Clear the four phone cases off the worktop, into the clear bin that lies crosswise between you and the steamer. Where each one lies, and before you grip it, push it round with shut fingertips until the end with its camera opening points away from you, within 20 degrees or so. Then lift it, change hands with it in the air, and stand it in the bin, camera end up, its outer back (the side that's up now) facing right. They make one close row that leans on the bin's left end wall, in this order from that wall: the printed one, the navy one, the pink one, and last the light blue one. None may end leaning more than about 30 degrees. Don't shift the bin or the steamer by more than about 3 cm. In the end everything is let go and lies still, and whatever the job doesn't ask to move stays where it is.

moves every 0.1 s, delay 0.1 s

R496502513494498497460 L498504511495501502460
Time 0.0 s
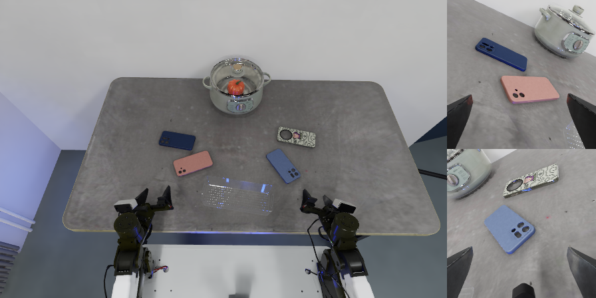C559 R578705331486540591588547493089 L448700331518529594590457496088

R493505527489497495460 L496507522489502505460
R491501537488496493460 L495503530489504507460
R491497540490496492460 L495499534491505508460
R493499531492497494460 L497500526493504507460
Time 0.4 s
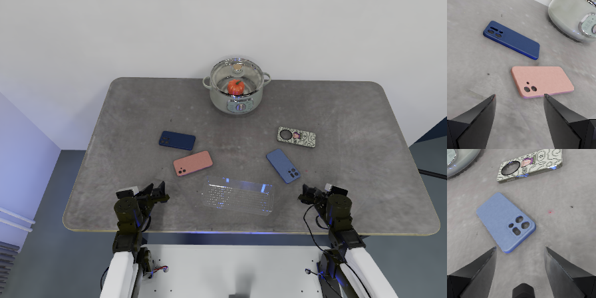C559 R575708343485558580592538490028 L446705341518548586592462502027

R494502529490497494472 L497502525492504507474
R493505532487496493491 L495505528489504507493
R494506526489497493500 L495505523490503506500
R494509524487497493500 L496507523489503507500
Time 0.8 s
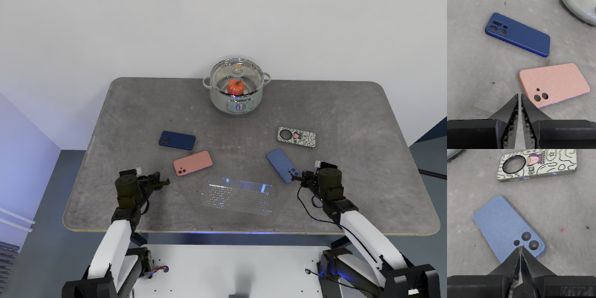C559 R572709355485569571595531489000 L445707351518560578595469502000

R494510528484496492500 L495510526486503508500
R495508523487497493500 L495508521489503506500
R495510521486497493500 L495509520488503506500
R493511526484496492500 L495511525486504507500
